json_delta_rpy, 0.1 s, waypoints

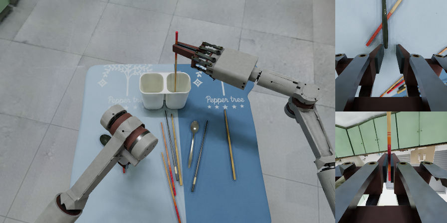R 753 88 241, 51 85 -14, -84 53 14, 5. L 516 218 37, -1 -1 -100, 77 -64 0, 23. Camera 370 145 718, 40 -4 -92, -4 -100 3

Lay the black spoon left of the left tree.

{"right": {"position": {"x": -7.5, "y": -1.9, "z": -36.3}, "rotation": {"roll": -0.7, "pitch": -0.7, "yaw": 1.4}, "grip": 0.00}, "left": {"position": {"x": 0.6, "y": 0.9, "z": 0.5}, "rotation": {"roll": 0.5, "pitch": 0.2, "yaw": 0.1}, "grip": 0.31}}
